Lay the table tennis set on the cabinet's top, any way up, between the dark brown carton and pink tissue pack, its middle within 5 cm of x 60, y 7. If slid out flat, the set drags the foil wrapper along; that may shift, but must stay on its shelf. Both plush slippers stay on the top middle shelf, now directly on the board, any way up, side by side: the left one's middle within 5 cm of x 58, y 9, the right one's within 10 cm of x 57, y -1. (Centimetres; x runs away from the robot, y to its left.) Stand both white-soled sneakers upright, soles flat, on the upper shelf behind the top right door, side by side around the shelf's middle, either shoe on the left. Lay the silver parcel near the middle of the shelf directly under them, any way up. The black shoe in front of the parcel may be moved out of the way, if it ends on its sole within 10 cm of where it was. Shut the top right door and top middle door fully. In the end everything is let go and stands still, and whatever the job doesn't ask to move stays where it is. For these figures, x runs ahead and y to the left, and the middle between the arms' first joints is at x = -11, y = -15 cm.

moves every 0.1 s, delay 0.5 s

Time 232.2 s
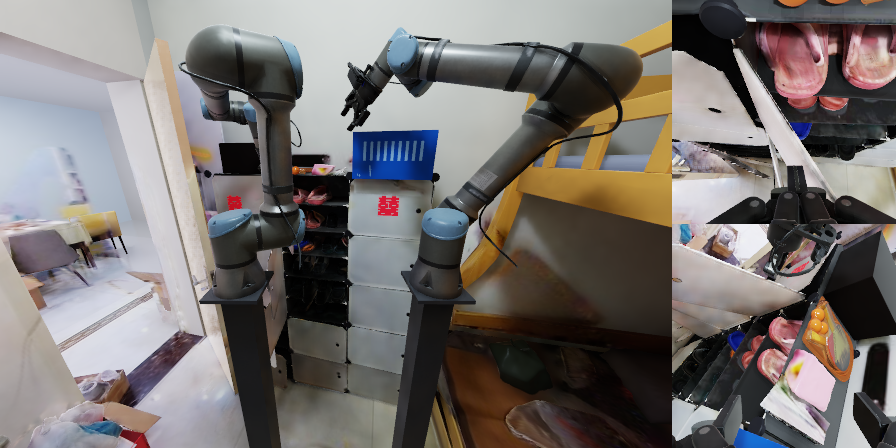C518 R506469482443567547473430566087 L429529498506587549599500487000

L515501508502500499500
L515501508
L515501508502501499500
L512501507
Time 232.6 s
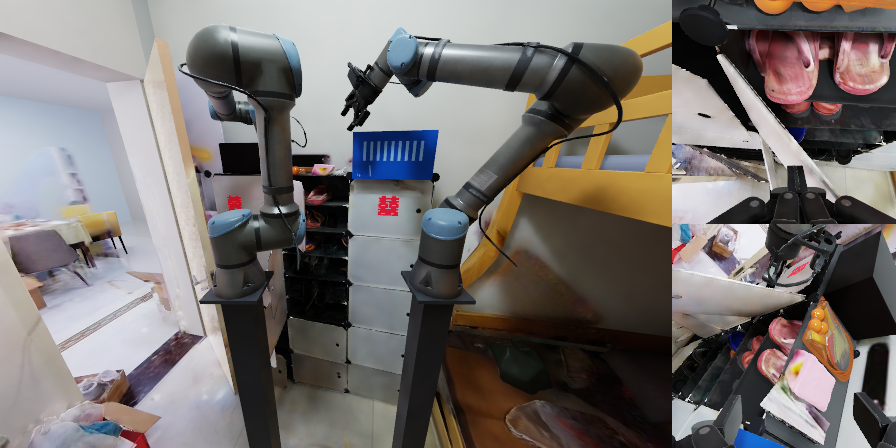C518 R506469482443567547473430566087 L434529500506586550599500487000

L511501508502501500500
L510501510502501500500
L512500512503502500500
L511501513503502500500
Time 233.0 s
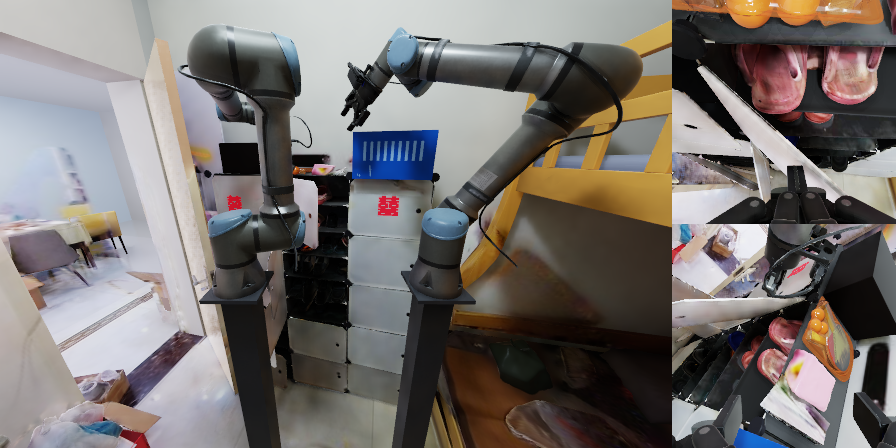C518 R506469482443567547473430566087 L439529503507585552599500487000

L512501513503501500500
L512501512502501499500
L512500512502501499500
L510500510
